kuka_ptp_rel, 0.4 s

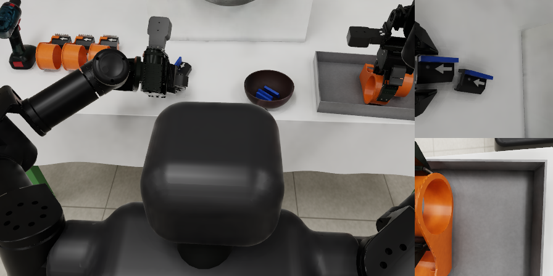R joints -110 -50 116 -63 -20 14 85, 563 -429 36, 1 7 -100, 99 -10 0, 79. L joints -73 42 -67 -99 125 38 71, 596 131 17, 69 -4 -72, -6 -100 0, 50. Camera -216 -22 685, 68 5 -74, 5 -100 -2

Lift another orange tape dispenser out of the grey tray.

R: PTP_REL {A1 -0.83, A2 0.19, A3 -0.06, A4 0.21, A5 0.15, A6 -0.09, A7 1.03}
R: GRIP(34.0)
L: PTP_REL {A1 -1.43, A2 0.05, A3 0.30, A4 0.56, A5 1.18, A6 1.91, A7 -0.35}
L: GRIP(0.0)
